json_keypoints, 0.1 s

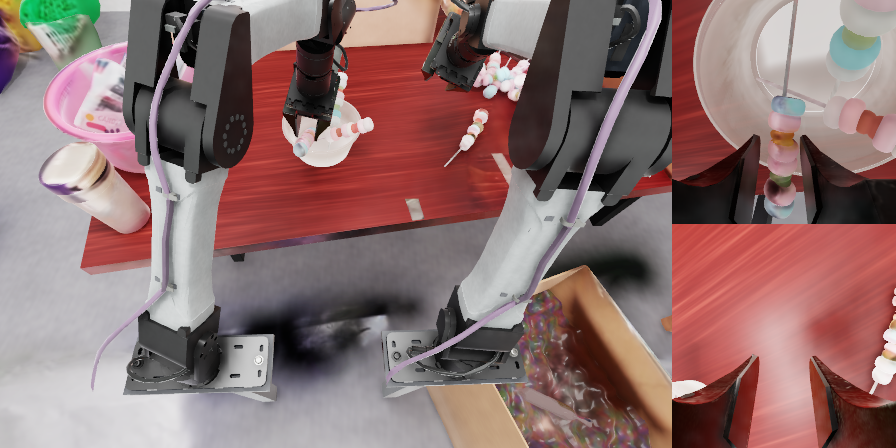R 496 -229 128, 71 -7 -70, -35 -90 -26, 42. L 411 33 79, 25 8 -96, -20 -97 -14, 33. Camera -83 -3 566, 50 -3 -87, -3 -100 1
{"right": {"points": [411.5, -220.9, 212.6, 507.1, -201.6, 136.1, 485.5, -257.2, 120.0]}, "left": {"points": [380.9, 22.5, 194.6, 405.4, 6.9, 75.2, 416.0, 58.4, 82.4]}}

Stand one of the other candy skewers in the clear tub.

{"right": {"points": [409.8, -226.8, 209.5, 502.0, -210.8, 128.1, 478.5, -267.0, 114.4]}, "left": {"points": [378.8, 21.9, 212.1, 402.7, 1.6, 92.1, 415.0, 62.3, 100.6]}}
